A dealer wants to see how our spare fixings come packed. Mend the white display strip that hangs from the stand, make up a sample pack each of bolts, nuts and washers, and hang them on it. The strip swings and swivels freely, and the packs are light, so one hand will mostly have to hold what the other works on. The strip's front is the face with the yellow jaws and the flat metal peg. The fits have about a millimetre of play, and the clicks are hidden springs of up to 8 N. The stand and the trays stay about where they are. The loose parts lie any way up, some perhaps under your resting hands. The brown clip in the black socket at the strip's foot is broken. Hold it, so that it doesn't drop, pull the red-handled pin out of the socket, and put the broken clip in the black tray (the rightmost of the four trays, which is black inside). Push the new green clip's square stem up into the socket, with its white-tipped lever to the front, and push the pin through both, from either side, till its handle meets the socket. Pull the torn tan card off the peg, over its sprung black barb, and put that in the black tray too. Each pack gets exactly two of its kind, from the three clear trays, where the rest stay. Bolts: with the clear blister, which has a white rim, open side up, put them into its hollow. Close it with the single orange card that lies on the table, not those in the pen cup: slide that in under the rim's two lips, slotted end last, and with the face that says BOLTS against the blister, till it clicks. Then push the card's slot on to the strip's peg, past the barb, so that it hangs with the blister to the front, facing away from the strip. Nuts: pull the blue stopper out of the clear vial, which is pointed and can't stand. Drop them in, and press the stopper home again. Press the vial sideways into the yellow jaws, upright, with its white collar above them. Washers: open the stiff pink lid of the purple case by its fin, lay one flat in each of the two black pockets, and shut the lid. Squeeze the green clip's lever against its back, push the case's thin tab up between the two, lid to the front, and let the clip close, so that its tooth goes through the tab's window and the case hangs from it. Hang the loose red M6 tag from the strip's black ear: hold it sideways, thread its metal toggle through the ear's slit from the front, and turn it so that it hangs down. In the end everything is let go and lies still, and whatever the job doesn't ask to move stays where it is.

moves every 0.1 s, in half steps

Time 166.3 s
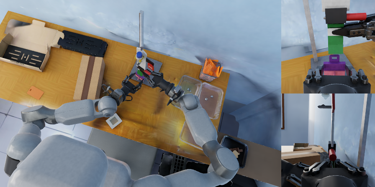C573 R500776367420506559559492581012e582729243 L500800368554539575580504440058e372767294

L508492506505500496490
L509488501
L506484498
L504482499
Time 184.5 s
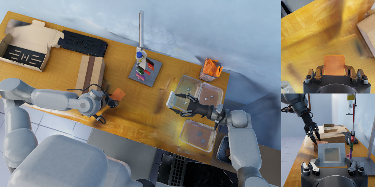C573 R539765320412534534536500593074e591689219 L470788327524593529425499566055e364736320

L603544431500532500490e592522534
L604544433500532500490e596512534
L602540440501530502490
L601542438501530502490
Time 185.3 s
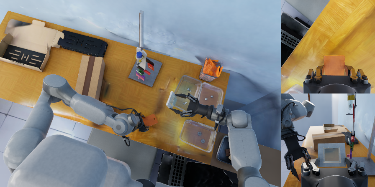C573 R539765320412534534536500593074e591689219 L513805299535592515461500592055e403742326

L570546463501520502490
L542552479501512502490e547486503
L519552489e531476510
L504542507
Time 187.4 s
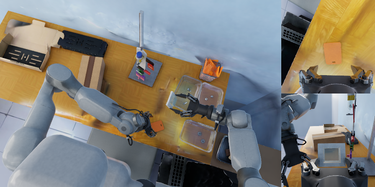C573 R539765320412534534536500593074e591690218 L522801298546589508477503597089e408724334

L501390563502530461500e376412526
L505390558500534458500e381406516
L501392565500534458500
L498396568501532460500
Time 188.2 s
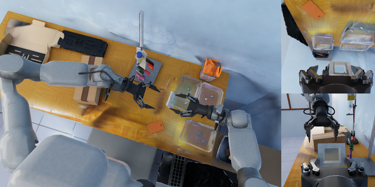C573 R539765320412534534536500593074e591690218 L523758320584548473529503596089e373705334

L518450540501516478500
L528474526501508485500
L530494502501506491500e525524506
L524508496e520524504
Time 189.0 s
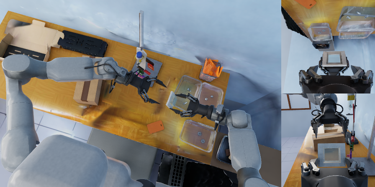C573 R539765320412534534536500593074e591690218 L530754323586540468535499594089e378708335

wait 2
L513506495
L525512492498500501500
L531516487
L532516489
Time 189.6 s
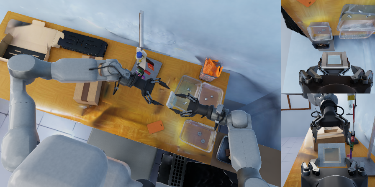C573 R539765320412534534536500593074e591690218 L535756322586540468535500594089e382710336

L525514492
L517512494
L510508499
L508506497
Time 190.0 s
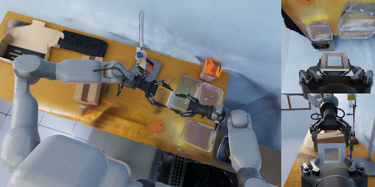C573 R539765320412534534536500593074e591690218 L538758320586540468535500594089e386711336

L502502499
L500502500
hold
hold
L500502500497500499460
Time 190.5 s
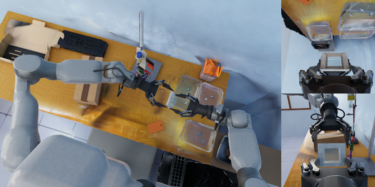C573 R539765320412534534536500593074e591690218 L538758320586540468535500594089e386711336

L500502500497500499460
L500500500500500500460
L500498500500500500460
L500500500500500500460
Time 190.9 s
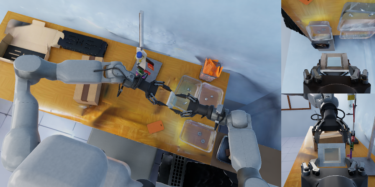C573 R539765320412534534536500593074e591690218 L538758320586539468535501594074e386712336

L500500500500500500460
hold
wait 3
R500500500502500499517
R500500500502500499517
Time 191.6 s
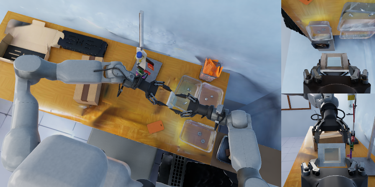C573 R539765320412534534536500593079e591690218 L538758320586539468535501594074e386712336

R514494493500500500515
R530488488500500500505
R556500496502498489500
R569514504505494477500
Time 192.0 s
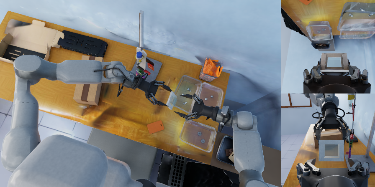C573 R546765318414538533534497594089e591690218 L538758320586539468535501594074e385712336

R568546525508486457500 L487504505491494505490
R560572545510482444500 L474510509482488508490
R546572548509476440500 L452516514469482515490
R539568539505472441500 L440522516460476518490
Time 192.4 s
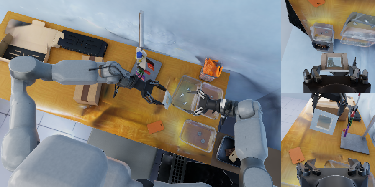C573 R559779325430567525517481597089e590685228 L532761323586541470524520595074e379713335

R525546529501468442500e489474555 L423528522448470522490
R515528520498464444500e488472546 L412532522441466527490
R503514520499464448500 L413534524440464527490
R504514518497462448500 L420530519440464527490e432522462
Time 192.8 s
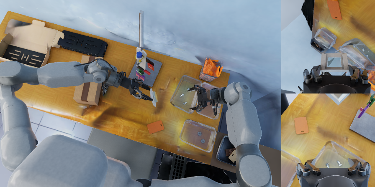C573 R564787328458590511486482597089e587678238 L515768328585546473493560580074e365715329

R503514516494462447500 L438534511439462525490e448526467
R507516514494462445500 L456532507440458523490
R501520510494466453500 L462534500441460525490
R501524508495470460500 L462534500441460525490
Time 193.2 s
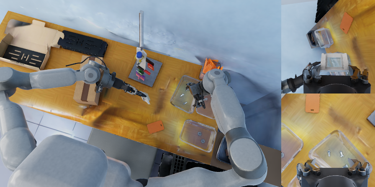C573 R567790331491600501459495591089e582671249 L505775331584550477461583539074e357718324

R499540504496480476500 L467534503442458522490
R494550500498490488500 L471534502442458522490
R500548494 L476536498441456520490
R498536494e503520509 L482536498441454520490e490528482
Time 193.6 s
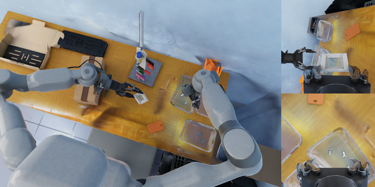C573 R566798331500600500453500588089e579671255 L500782332582554482443581486074e355719322

R499522498e504516505 L485540493441454520490e492536482
R499514498 L489534493443454518490
R502506499 L499532490443454518490
L509534489443452518490
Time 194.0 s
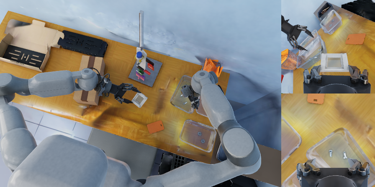C573 R566801331500600499453500588089e580673256 L498790331580559486448556435074e355726319

L528534478444452515490e525554493
L540534474443452513490e534568488
L541528473451456511490
L534526482459462510490
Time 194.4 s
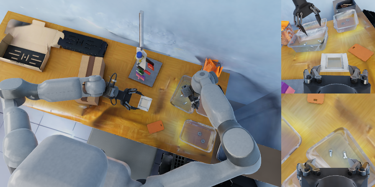C573 R566801331500600500453500588089e580673256 L505797326578562489471521406074e361736318

L527520486468470507490
L521516488475476507490
L514512493480484505490
L511506496486488503490
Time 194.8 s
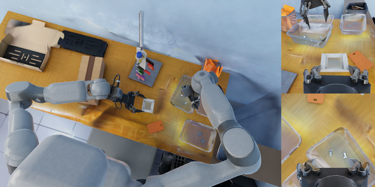C573 R566801331500600500453500588089e580673256 L509799323577563490484504401074e365742317

L504506501492492503490e505492509
L506502498496496501490e505484513
hold
hold
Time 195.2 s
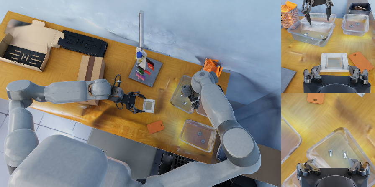C573 R566801331500600500453500588089e580673256 L509800323577564491488500401074e366741318

hold
hold
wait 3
R500502500500500500460
R500506500500500500460
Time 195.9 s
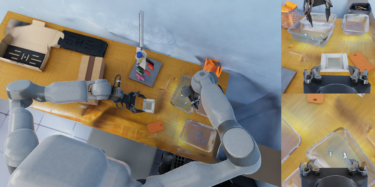C573 R566801331500600500453500588070e580673256 L509800323577564491488500401074e366741318

R499512498500500500460
R499518498500500500460
R499532496498500501472
R499546496498498501484
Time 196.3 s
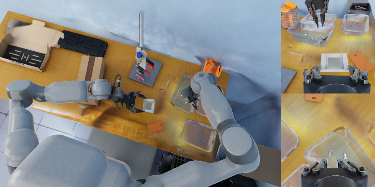C573 R566805332500600500453500588023e579675258 L509800323577564491488500401074e366741318

R498552494
R497554492
R500546494
R500538494
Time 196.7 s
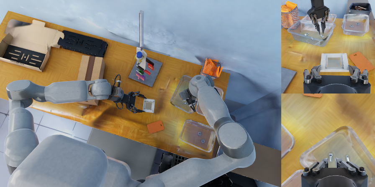C573 R566814331500600500453500588021e579679261 L509800323577564491488500401074e366741318

R501526496
R501520496
R501514497
R499508498
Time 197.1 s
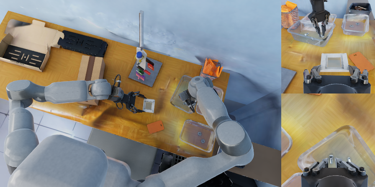C573 R566818331500600500453500588021e578681262 L509800323577564491488500401074e366741318

R499504498
R501504497
R501502497
hold
R499502498
R499502498
R501502497
R501502497
R499502498
R499502498
R501502497
R501502497
R499502498
R499502498500500500480
R501502497500500500480
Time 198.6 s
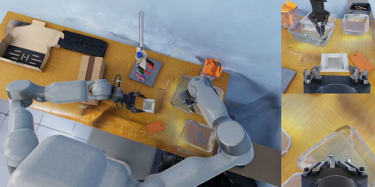C573 R566818331500600500453500588009e578681263 L509800323577564491488500401074e366741318

R501502496500500500488
R499502496
R499502496
R501502496
R501486496
R499468496
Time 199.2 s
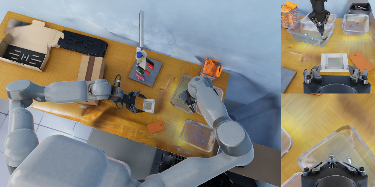C573 R566817331500600500452500588004e579680262 L509800323577564491488500401074e366741318

R499440498
R498422501
R465416497499512504497
R430420494499524509497
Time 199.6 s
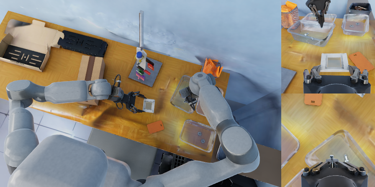C573 R562803330498600499459501591004e579674257 L509800323577564491488500401074e366741318

R399442488498530513497
R387464486499532515497
R381478480497532516497e506508492
R379480480496534514497e507512496
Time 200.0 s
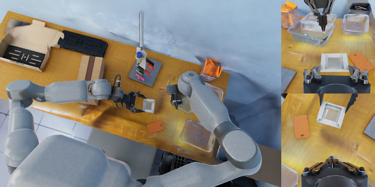C573 R541795328489599499483499599005e580673255 L509800323577564491488500401074e366741318

R376482479497534516497
R376484477497534516497
R396500481498528513497
R409514483498520511497
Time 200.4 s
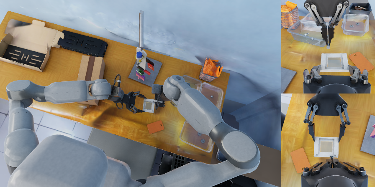C573 R519794325480598502507499600005e580675256 L509800323577564491488500401074e366741318

R442532486498510505497
R465542491499502503497
R483538493e486500526
R489530493e485490524
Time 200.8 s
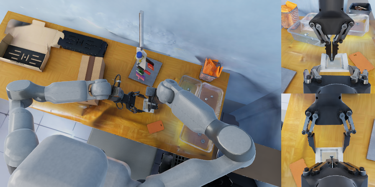C573 R512801324478597503510500599005e579678260 L509800323577564491488500401074e366741318

R497518497
R497510499
R497506499
R499504496e494492506
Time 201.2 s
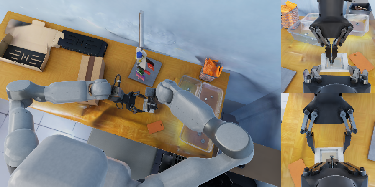C573 R512802324478598502510500599005e578678262 L509800323576564491488500401074e366741318

Re495492504
hold
hold
hold
R499498498498500501514
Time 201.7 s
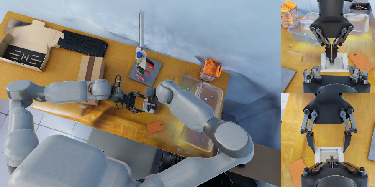C573 R512803324478598502510500599005e577676263 L509801323576564491488500401074e366741318

R499498498498500501512
R502482499500500500509
R506466500e494466489
R528452507500506500500e499456477
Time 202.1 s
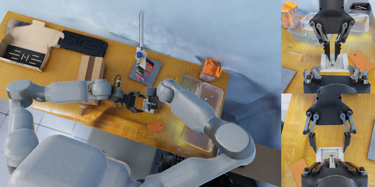C573 R513799323478597502511501599015e577674261 L509800323576564491488500401074e366741318

R550446517499510498500
R583466539501524497500
R606492555501534497500
R620510554499538498500
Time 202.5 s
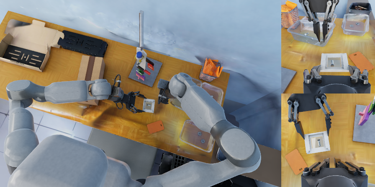C573 R529793331480598505527500596015e578671257 L509800323576564491488500401074e366741318

R618516553499538498500
R619518552499538498500e500508506
R617518551497538499500e495506516
R620518554499538496500
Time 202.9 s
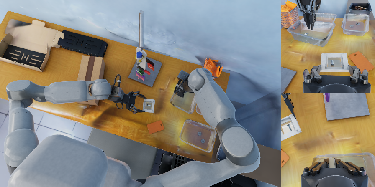C573 R553796342483598510551501586015e579673258 L509800323576564491488500401074e366741318

R616518555499536496500
R600526544499532496500
R583530539499526498500
R548540524498516501500
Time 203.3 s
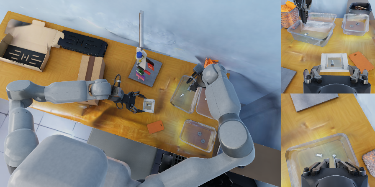C573 R571801351487598512568500574015e578678262 L509800323576564491488500401074e366741318

R525548512500508500500e487520530
R503544503e488510525
R502534495
R499520498
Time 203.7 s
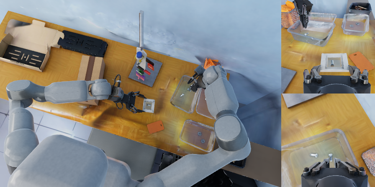C573 R573808351487598513569500572015e576681266 L509800323576564491488500401074e366741318

R499512498
R500506500
hold
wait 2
R498514501500492500505
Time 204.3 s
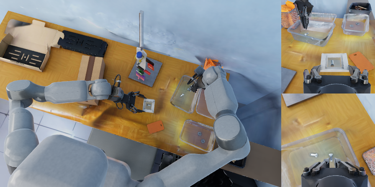C573 R573810352487598513568500573015e576682267 L509800323576564491488500401074e366741318

R496524501498486501505
R499536498497486499500
R500538500499488498500
R501532496497492499500
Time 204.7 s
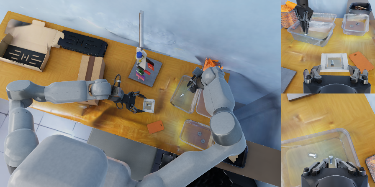C573 R572815352486598511562500579019e574685270 L509800323576564491488500401074e366741318

R501524496
R501514497
R499510498
R500504500
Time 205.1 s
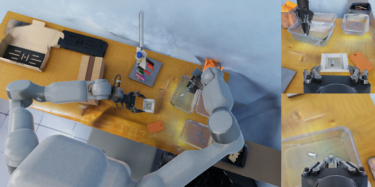C573 R573818352486599510561501579019e574686271 L509800323576564491488500401074e366741318

hold
hold
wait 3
R500502500500500500481
R500502500500500500481
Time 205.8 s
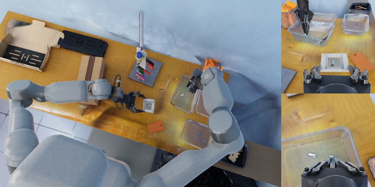C573 R573818352486599510561500579008e574686272 L509800323577564491488500401074e366741318

R501502497500500500489
hold
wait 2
R500484500
R500466500
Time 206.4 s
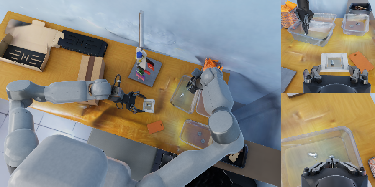C573 R572817351486599510561501579005e574685271 L509800323577564491488500401074e366741318

R501436502
R501416502
R469414485503492501497
R436420469503482501497
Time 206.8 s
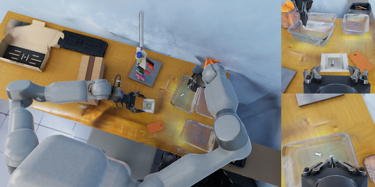C573 R568803349486598510558501582005e575677266 L509800323577564491488500401074e366741318

R407446452501474504497
R398466449501472504497
R391480442501472502497
R391480442501472502497
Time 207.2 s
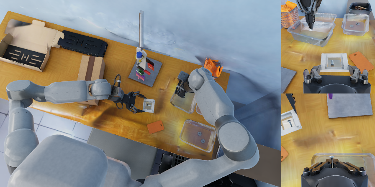C573 R548797339482598507541501591005e576669260 L509800323577564491488500401074e366741318

R391480442501470504497
R394480443501470504497
R391482442501470504497
R390482445501470502497
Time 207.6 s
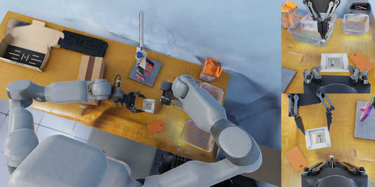C573 R527794327479598504522501598005e576665258 L509800323577564491488500401074e366741318

R403496453501476502497
R415508462501478502497
R447528476500488500497
R471542489
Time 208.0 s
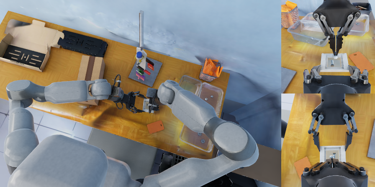C573 R513797321478598503510500599005e574665262 L509800323577564491488500401074e366741318

R488538496
R490530497
R494516502e488498519
R496510499e486492515
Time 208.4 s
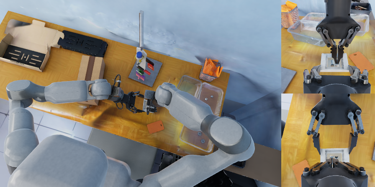C573 R511803320478597502510500599005e572667265 L509800323577564491488500401074e366741318

R503504501
hold
R501498504
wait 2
R501496502500500500514
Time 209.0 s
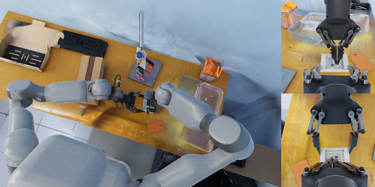C573 R511803321478598502510500599005e571667266 L509800323577564491488500401074e366741318

R503496501500500500512
R504482501500500500509
R508468499
R516446497500498500500
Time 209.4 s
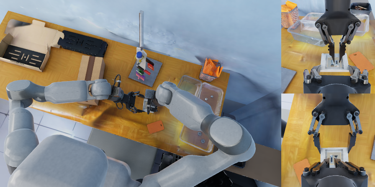C573 R512799320478598501510501600015e572664263 L509800323577564491488500401074e366741318

R525432492
R550436468501490504500
R572450444500482506500
R582492430499476509500
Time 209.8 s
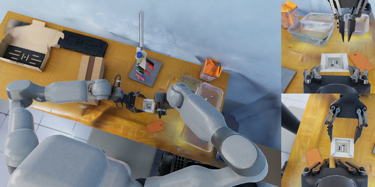C573 R522789312475597498498502600015e577660250 L509800323577564491488500401074e366741318

R576522432501470510500
R557552444499472511500
R539564465499474511500
R526562476498480507500
